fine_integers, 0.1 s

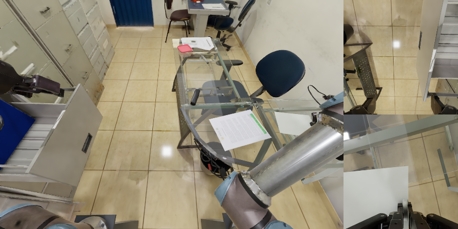R 515 -877 15, 1 1 -100, -25 -97 -1, 9. L 370 358 430, 47 -1 -88, 1 100 -1, 88. Camera 75 -4 732, 58 -1 -81, -1 -100 1
51464,-87675,1476,-31069,3961,-69,880,37021,35780,42967,96,26550,-180,8758

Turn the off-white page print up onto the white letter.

51489,-87553,2094,-31071,3961,-72,0,37021,35780,42970,96,26549,-180,8760
